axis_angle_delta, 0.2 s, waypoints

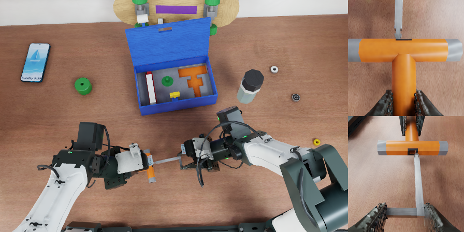R 208 -3 66, -15 88 -45, 99 17 0, 33. L 190 141 63, 9 -52 -85, -98 -19 1, 20. Camera 23 20 891, 37 0 -93, -3 -100 -1

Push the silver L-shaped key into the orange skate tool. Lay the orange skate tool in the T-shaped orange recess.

right position: -0.6 -0.1 0.3; rotation: 0.76 0.12 0.64 1.4; gripper: 0.0
left position: 0.1 -0.1 0.1; rotation: -0.74 -0.67 0.01 0.8; gripper: 0.0
